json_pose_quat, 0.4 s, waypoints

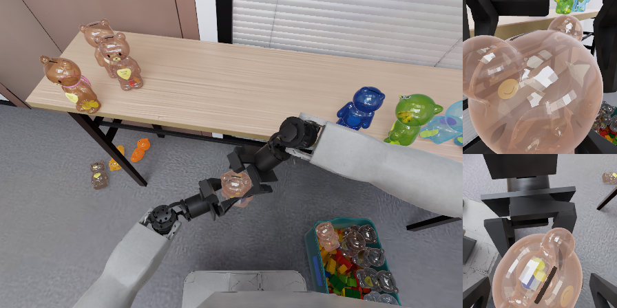R 392 33 740, -22 60 -77, 94 35 0, 89. L 385 44 692, 43 -90 -9, -90 -43 0, 52. Base. Camera 159 58 1321, 48 0 -88, 0 -100 0
{"right": {"position": [0.392, 0.033, 0.740], "rotation": [0.278, -0.536, -0.773, -0.195], "gripper": 0.089}, "left": {"position": [0.385, 0.044, 0.692], "rotation": [0.362, 0.624, -0.392, 0.570], "gripper": 0.052}, "base": [0.000, 0.000, 0.000]}

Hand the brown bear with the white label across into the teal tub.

{"right": {"position": [0.391, 0.039, 0.737], "gripper": 0.079}, "left": {"rotation": [0.361, 0.625, -0.394, 0.570], "gripper": 0.040}}
